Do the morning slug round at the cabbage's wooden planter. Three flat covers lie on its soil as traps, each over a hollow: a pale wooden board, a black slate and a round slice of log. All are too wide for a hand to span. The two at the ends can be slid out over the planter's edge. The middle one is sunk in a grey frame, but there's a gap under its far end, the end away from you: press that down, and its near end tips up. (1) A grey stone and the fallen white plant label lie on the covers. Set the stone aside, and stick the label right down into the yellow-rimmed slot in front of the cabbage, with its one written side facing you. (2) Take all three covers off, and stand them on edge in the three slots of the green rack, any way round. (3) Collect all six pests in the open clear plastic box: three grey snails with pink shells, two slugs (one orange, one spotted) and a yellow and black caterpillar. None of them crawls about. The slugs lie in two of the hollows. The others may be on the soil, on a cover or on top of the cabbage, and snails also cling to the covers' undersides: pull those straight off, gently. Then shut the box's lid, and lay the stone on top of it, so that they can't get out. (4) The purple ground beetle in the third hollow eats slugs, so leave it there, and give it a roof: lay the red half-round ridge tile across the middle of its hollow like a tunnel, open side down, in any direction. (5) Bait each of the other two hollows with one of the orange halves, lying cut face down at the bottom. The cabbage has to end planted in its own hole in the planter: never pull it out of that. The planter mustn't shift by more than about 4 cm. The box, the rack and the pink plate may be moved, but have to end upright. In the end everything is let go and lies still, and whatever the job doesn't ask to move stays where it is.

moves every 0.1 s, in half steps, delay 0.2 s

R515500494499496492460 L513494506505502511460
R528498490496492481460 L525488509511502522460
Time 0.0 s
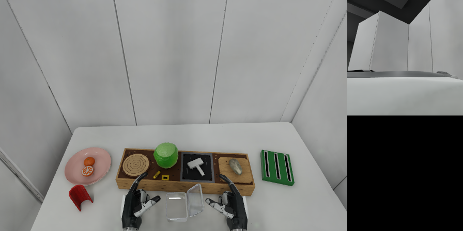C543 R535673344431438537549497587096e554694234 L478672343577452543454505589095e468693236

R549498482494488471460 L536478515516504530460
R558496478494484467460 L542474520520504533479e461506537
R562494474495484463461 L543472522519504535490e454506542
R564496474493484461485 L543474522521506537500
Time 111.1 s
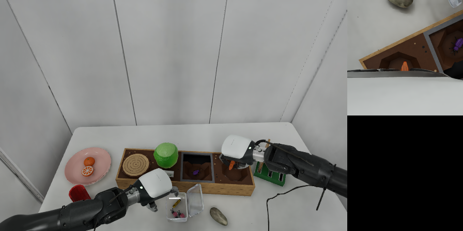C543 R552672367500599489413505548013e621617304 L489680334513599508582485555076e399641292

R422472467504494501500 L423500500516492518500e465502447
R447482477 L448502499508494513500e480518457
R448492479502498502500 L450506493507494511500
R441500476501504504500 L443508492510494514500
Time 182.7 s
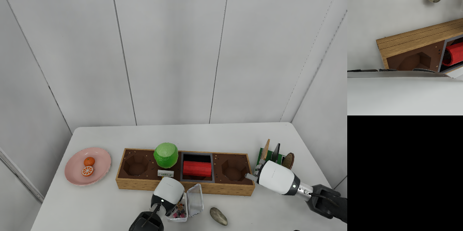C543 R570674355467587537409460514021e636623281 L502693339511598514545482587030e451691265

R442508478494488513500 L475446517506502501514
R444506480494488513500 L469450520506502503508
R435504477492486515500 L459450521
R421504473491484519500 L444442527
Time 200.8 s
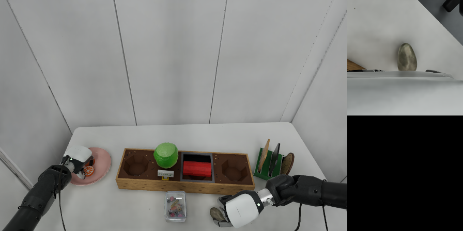C543 R543692330479595525423499436062e620620305 L403698377486599504521499598050e395647284

R498496500 L497450504
R498496500 L497452506e486470500
R498494500e495488505 L497460506
R500494500e495488505 L497474504
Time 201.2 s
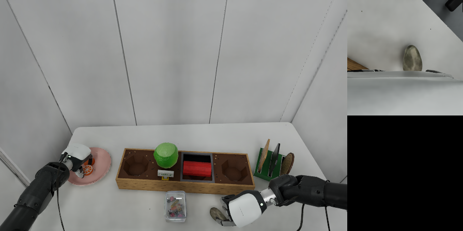C543 R545692331479594526423500436062e621619304 L403693376487599502521501598050e394644283

L497478504
R496492501 L500482502
R494492501 L500480502
R494494501 L502478502
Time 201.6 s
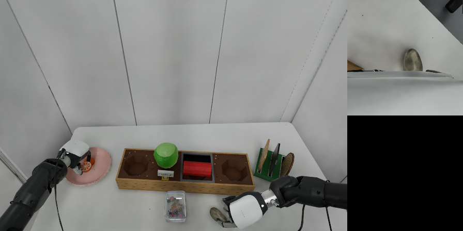C543 R546693330479595525423500436062e621619305 L403688376486599503521500598050e392641283

R496494501 L502478502
R496494501 L501480504
R496494501 L499486504
R498496500 L500492502
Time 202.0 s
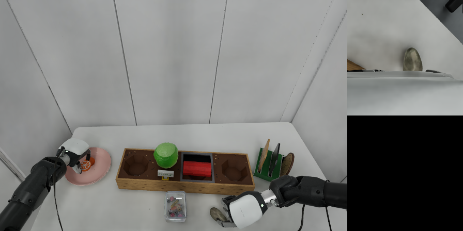C543 R545693330479594525423500436062e621619305 L403686376486599502522501598050e392640283

R498496500 L500494502
R498496500 L502496502
R498496500
hold
R498496502
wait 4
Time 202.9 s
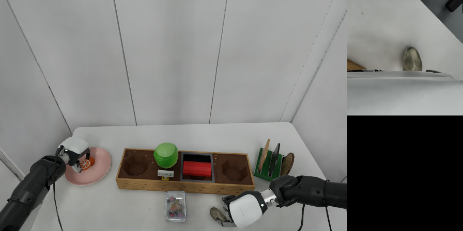C543 R545693330479594526423500436062e621619305 L403685377486599503521500598050e392639283

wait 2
R493510495
R485522492
R479536489
R480544487
R489544492
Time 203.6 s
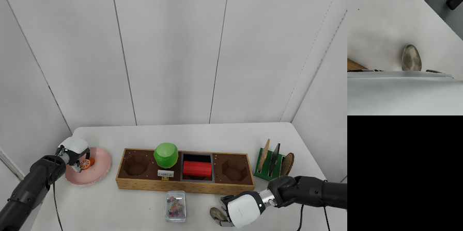C543 R543694331478594527423500436063e620620306 L403685377486599503521500598050e392639283

R496540499
R500526502498500498487
R498514500500500498487
R498506500500500500482
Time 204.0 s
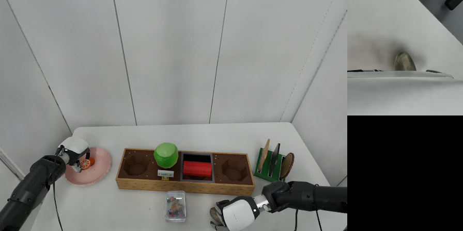C543 R541700330478594526423500436062e618625307 L403685377486599503521500598050e392639283

R498504500500500500488
R498504500500500500460
R498504500500500498461
R500504500500500498469
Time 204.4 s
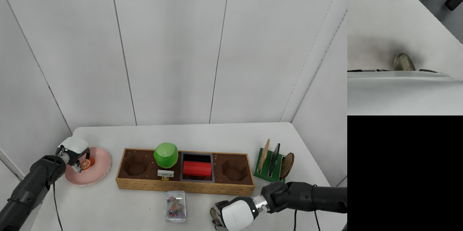C543 R540701330478594526423500436040e617626307 L403685377486599503521500598050e392639283

R500504500500500500469
R500504498500500500469
R500486498
R500470498
R502450498
R501432504
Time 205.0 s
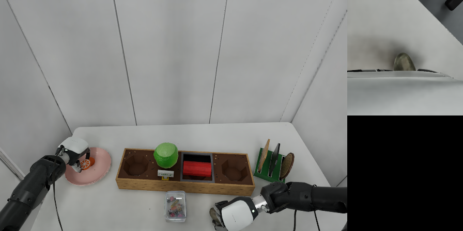C543 R540701329478594525423500436037e617625307 L403685377486599503521500598050e392639283

R499434504
R499442504
R500466502
R499484504
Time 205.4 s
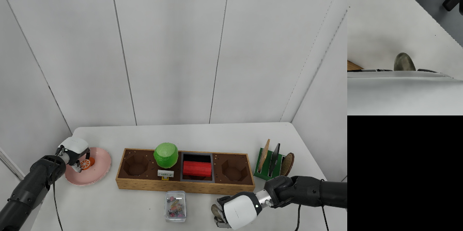C543 R540691329479594525423499436037e619618306 L403685377486599503521500598050e392639283

hold
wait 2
R481494505500506500490
R460492509500510500490
R438488510500512500490
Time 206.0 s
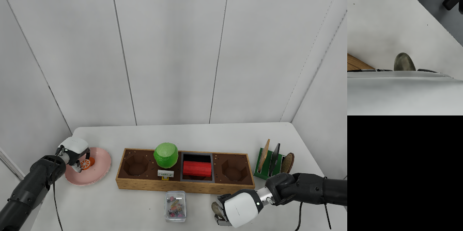C543 R540688330479594526422500437037e620616306 L403685377486599503521500598050e392639283

R422486510500512502490
R430486507502510502490
R430486507502508502490
R426486510500510502490
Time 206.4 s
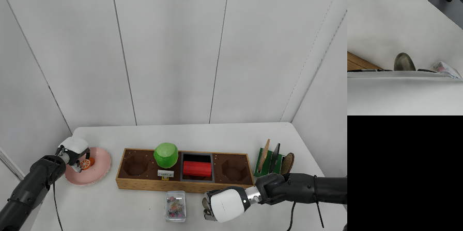C543 R530686333483595527416501445037e616617309 L403685377486599503521500598050e392639283

R422484512502510502490
R420484509502510502490
R422484510502512502490
R426486510502510502490
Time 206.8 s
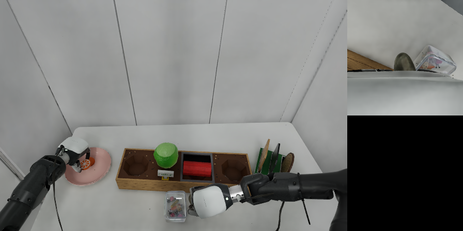C543 R517685336486595529412501453037e609619315 L403685377486599503521500598050e392639283

R449488503
R461502503502504502490
R467514506500508502490
R467518504500508502490
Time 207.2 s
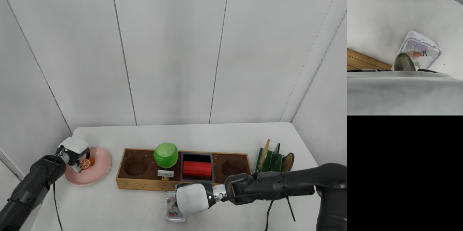C543 R506683337487595530409501459037e601621320 L403685377486599503521500598050e392639283

R472516500
R484510502
R492510503
R497512504
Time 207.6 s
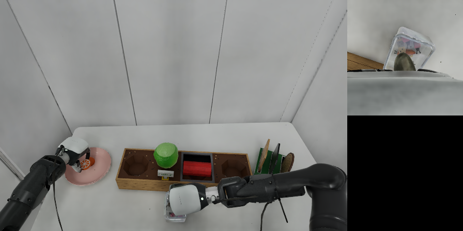C543 R501686338488595530408500462037e597624321 L403685377486599503521500598050e392639283

R497516504
R498518502
R498518500
R498516498
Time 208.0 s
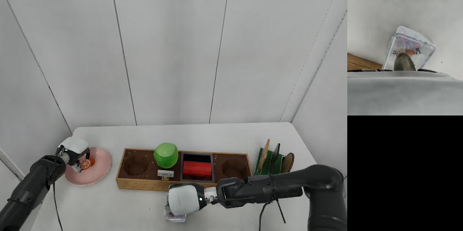C543 R501687338488594531407500463037e596625321 L403685377486599503521500598050e392639283

R498510500
R498504500
hold
hold
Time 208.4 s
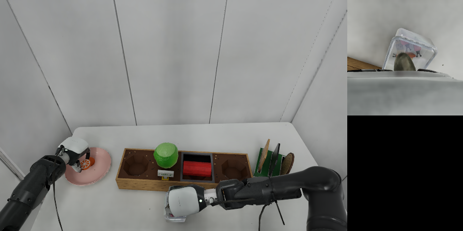C543 R501690338488594531407500463037e596627321 L403685377486599503521500598050e392639283

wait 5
R500502500500502500528 L513490494502498486490
R500500500500502500528 L530478486506496471490
R500500498500500498523 L533474482507496463490
R500500500500500498506 L527480477505494462490
L525484477503494464490
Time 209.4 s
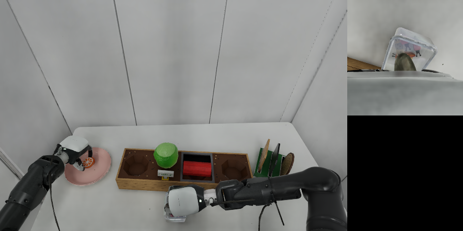C543 R501690339488594531407500463051e596628321 L408680376500600506520494598050e391640282

L527484477503494464490
L529482480505494462490
L527484481505494462490
R500476498 L527488481505494462490
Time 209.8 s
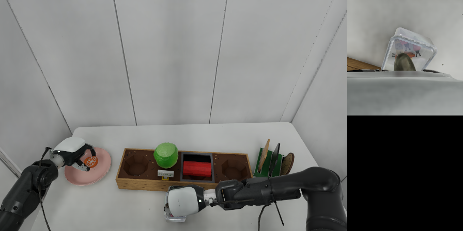C543 R500690339488594531407500463052e596627321 L414675373526596509514487598050e390643277

R500454498 L527490481503494462490
R490430501497500504514 L529492482503494464490
R485420510495502507514 L526492483502496468490
R485432510497502508509 L522496487504496474490
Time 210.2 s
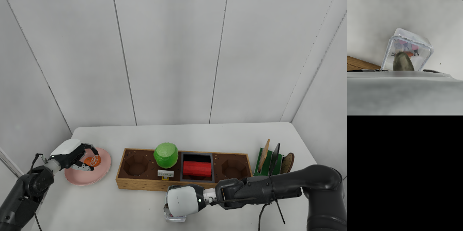C543 R500686337488595529407500463055e596625322 L420670370549586515505480598050e389647272

R468446514490502515500 L522494487504496472490
R450456513481504522500 L526492485503496466490
R457472516486504516500 L520498489501498476490
R453476516483506518500 L522498489501496476490
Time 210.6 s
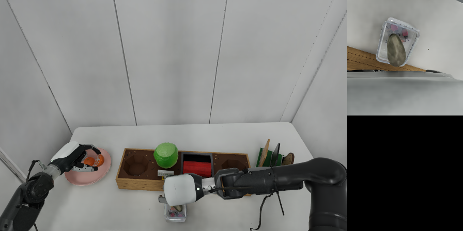C543 R495674339481596523407490466062e595620323 L424667368565574519499477597050e391652268

R447476515475506523500e473538506 L528488488505494466490
R441468520474508527500e469544506 L534484485505494460490
R442464522474508529500 L535490483503494460490
R448462523474508529500 L537490483503496460490
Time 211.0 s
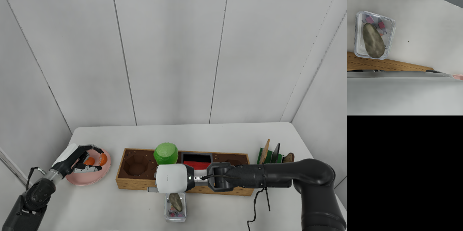C543 R485668342469595510408473472062e590624324 L428664366578558523491475596050e393657265

R450462523474508529500 L537488483506496458490
R456462526474508529500 L537488483506494458490
R460462525474508529500 L537488481504494458490
R466462528474508529500 L539486481504496458490
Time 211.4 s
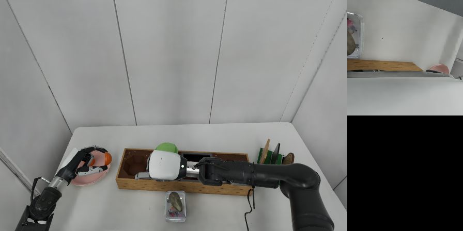C543 R475660346451587496414451484063e584630325 L434660364590535527481475595050e398665261

R470462530474508531500 L539484483506494458490
R477464533474510531500 L539482483506494458490
R481466534474510529500 L541484481504496458490
R491480521485506518500 L528492488502498474490
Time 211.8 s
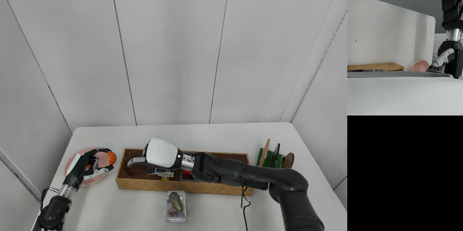C543 R468652351435574484425434499063e579636325 L441656361595509531471478593050e406674258

R491478521485506518500 L530490488504496472490
R486470526481506524500 L532480486505494464490
R489474525483506520500 L534482486504496468490
R494486515490504513500 L528492488501498478490
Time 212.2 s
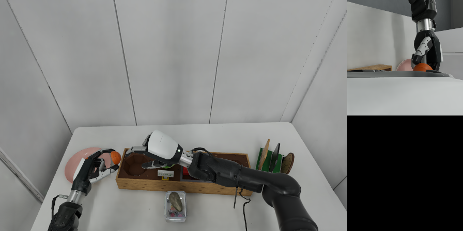C543 R466647355424561478436424511063e575640324 L446652359593489534464482592050e414680256

R497492508495502507500 L517494492500498484490e517510492
R499492508495502507500e495492503 L513494494502498484490e511506493
R497490506495502507500e495490503 L513494494502498486490
R497496508495502503500 L515494492502498488490
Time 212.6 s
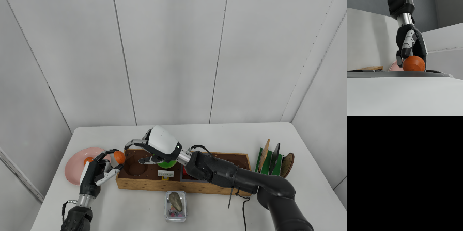C543 R464644358418552476443420518063e572642324 L450650357590475536460486591050e421685254

R499494508 L513496494501500490490
R499496504 L508498497
R500496502
hold
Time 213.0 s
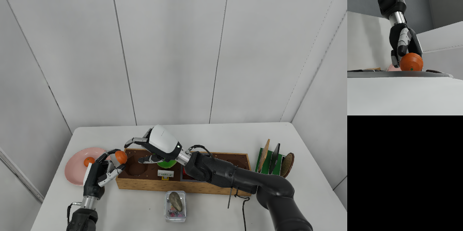C543 R464644359417550475445419521063e572642324 L452649356588469536459488590050e423686254

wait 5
R488502496
R475504493
R467506487
R471506488
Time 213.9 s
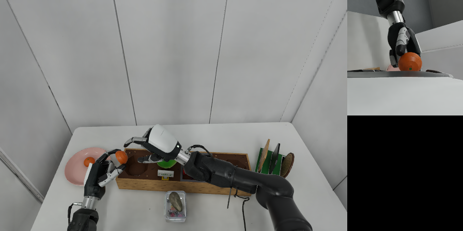C543 R463643359417549475445419522063e571642324 L453649356588468536459488590050e424686254

R479508493
R482508496
R488506498
R490508497
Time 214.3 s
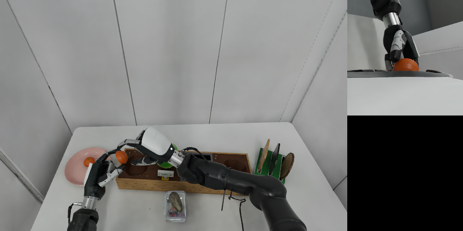C543 R458644357416549475446419522063e567643324 L453649356588468536459488590050e424686254

R490510499
R488510496
R488510496
R494506499502500500460
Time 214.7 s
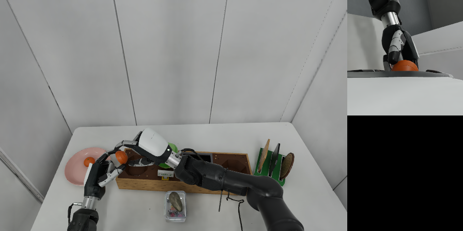C543 R455645356416549475446419522063e565643324 L453649356588468536459488590050e424686254

R498506500500500500460
R500502500500500500460
R500502500500500500460
R500502500500500500460
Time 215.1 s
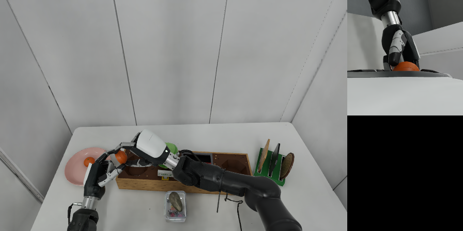C543 R454646356417549475446419521047e563644324 L452648356587467536458488590050e424686254

R500502500500500500460
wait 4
L500500500500500500526
L500500500500500500526
L500500500500500500520
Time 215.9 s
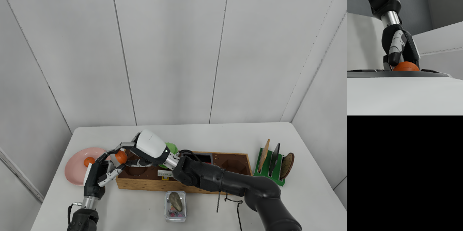C543 R454646356417549475446419521047e563644324 L452648356587467536458488590050e424686254

L500500500500500500506
hold
hold
hold
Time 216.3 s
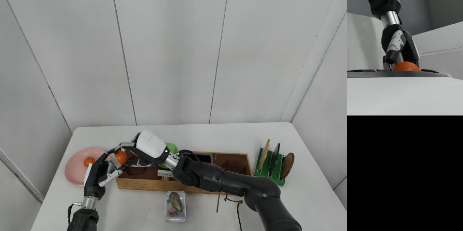C543 R454646356417549475446419522047e563644324 L452649356587467536458488590063e423686253

L477508491
L456516482
L435530487498500512505
L426538498497500524505
L441528502497500520500
R530508504501504492490 L456520512497500524500
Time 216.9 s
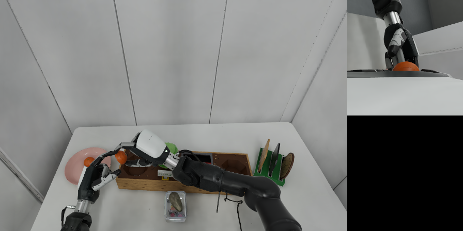C543 R454646356417549475446419521047e564644324 L446652354589470534461487591065e420684251

R557518508502506484490 L467520520496502528500
R565522511502508482490 L471518522496502528500
R569524511503508480490 L471508522498504528500
R570524506503508478490 L473510523498504530500
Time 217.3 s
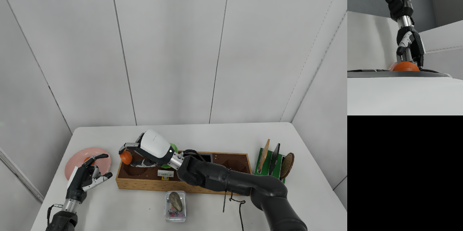C543 R460647357419554478442421522047e569643324 L438658356593485535463485592065e412680251

R570524506503506478490 L473510523498504530500
R573522510503508478490 L473510523498504528500
R576524508503508478490 L473510523498504528500
R576522508503508478490 L471510522498504528500
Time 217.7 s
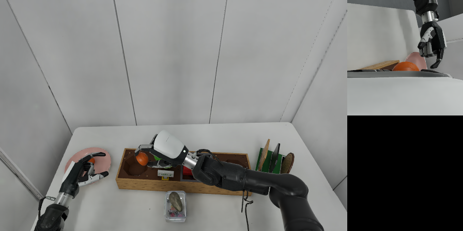C543 R473652359425564483433430525047e582639323 L434661360595503532469481593065e406674255

R576522508503508478490 L473508523498504530500
R575524510503510476490 L473506523500504530500
R576524508503510476490 L473504523500504528500
R576522508503508476490e551482479 L473506523498504528500
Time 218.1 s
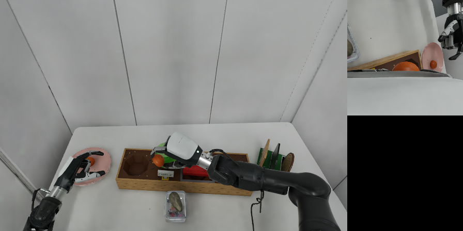C543 R487657361435575488425439527047e593634321 L429665363593521529475478594065e401669259

R576522508503508478490e550484477 L475508523498504530500
R575520510501508480490 L475506523498504530500
R576522508501510478490 L475504523498504528500
R578526509501510476490 L475504521498504528500
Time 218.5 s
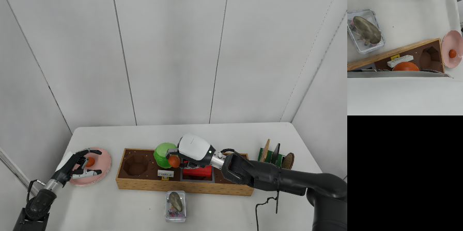C543 R501661363446584493419450530047e602630318 L425668367588539526482477596065e398664264

R576522508503508476490 L475504521498504528500
R575522510503508476490 L477504521498504528500
R576522508503510476490e536488475 L477504523500504528500e496478528
R576524506501510478490e534492474 L477502523500504528500e498480528
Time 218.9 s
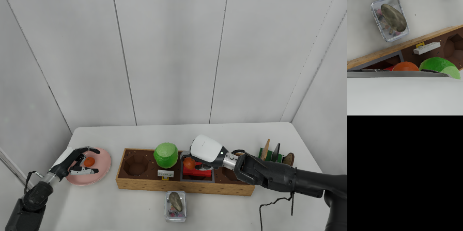C543 R515666364459591497414462535047e610625314 L421671370580555522489477597065e395659269

R574520508501508480490 L477504521498504526500
R578524509501508478490 L479504521498504526500
R578526509501510476490 L479506521498504528500
R578526509501510478490 L477504523498504528500
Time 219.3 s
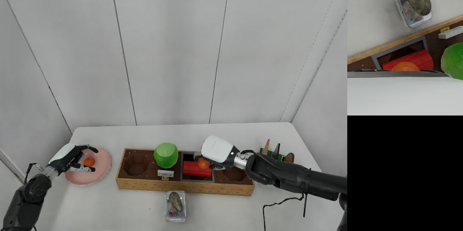C543 R529670366473596501411474539047e615622309 L417674374569570519496477597065e395655274

R576522508503508478490 L477502523498504526500
R576522508503508478490 L477502523498504526500
R576528506501510478490e521498479 L479504523498504528500
R576530508501510478490e519502478 L479506523498504528500
